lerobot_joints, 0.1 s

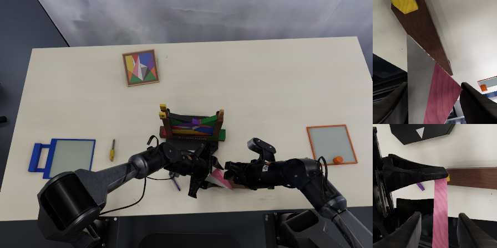R joints 24 59 -32 36 54 21, 137 -124 161, 10 54 -84, -26 -80 -55, 33. L joints -47 102 -51 -74 36 -54, 153 -81 100, -14 -66 -74, 91 -39 16, 47. Camera 7 6 907, 37 0 -93, -3 -100 -1
{"right_j1.pos": 23.9, "right_j2.pos": 59.4, "right_j3.pos": -31.7, "right_j4.pos": 35.7, "right_j5.pos": 53.7, "right_j6.pos": 21.3, "right_grip.pos": 33, "left_j1.pos": -47.0, "left_j2.pos": 101.8, "left_j3.pos": -50.5, "left_j4.pos": -74.3, "left_j5.pos": 35.5, "left_j6.pos": -54.2, "left_grip.pos": 47}

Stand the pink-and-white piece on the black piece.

{"right_j1.pos": 24.1, "right_j2.pos": 59.7, "right_j3.pos": -31.6, "right_j4.pos": 36.0, "right_j5.pos": 53.4, "right_j6.pos": 21.3, "right_grip.pos": 35, "left_j1.pos": -46.9, "left_j2.pos": 101.5, "left_j3.pos": -50.6, "left_j4.pos": -74.0, "left_j5.pos": 35.8, "left_j6.pos": -54.0, "left_grip.pos": 2}
